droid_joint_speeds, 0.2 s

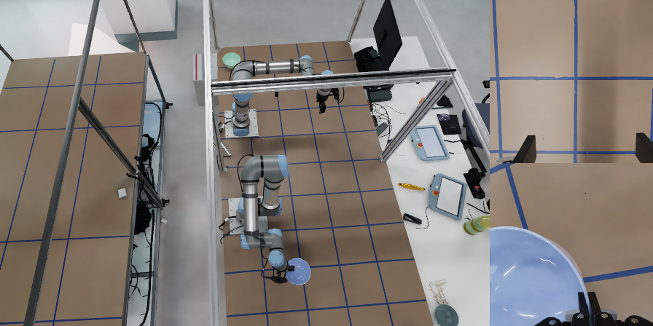R joints -1 -100 131 -124 -74 14, 193 -749 141, 25 -6 -97, -94 24 -25, 3. L joints -92 -92 -86 -88 91 -3, 521 230 347, 5 2 -100, 2 -100 -1, 88. Camera -41 -992 2051, 2 45 -89, 100 -7 -1

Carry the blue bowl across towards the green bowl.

[0.59, -0.14, 0.07, 0.09, 0.03, -0.12, 1.00, 0.00, 0.00, 0.00, 0.00, 0.00, 0.00, 0.00]
